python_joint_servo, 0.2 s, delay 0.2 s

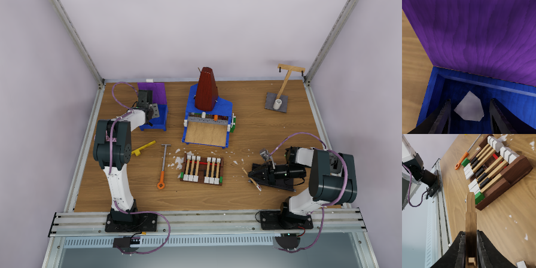R joints -11 90 30 -56 -70 -70, 164 -176 90, 3 95 -31, 67 -25 -70, 9. L joints -6 119 76 -8 -11 -13, 520 282 43, 64 12 -76, 19 -98 0, 34. Camera -146 26 968, 50 0 -87, -1 -100 -1
right.servo_j([-0.191, 1.571, 0.522, -0.984, -1.221, -1.228])
right.gripper.move(0.009)
left.servo_j([-0.105, 2.083, 1.331, -0.138, -0.192, -0.228])
left.gripper.move(0.034)

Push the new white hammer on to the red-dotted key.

right.gripper.move(0.000)
left.servo_j([-0.078, 2.078, 1.327, -0.121, -0.020, -0.023])
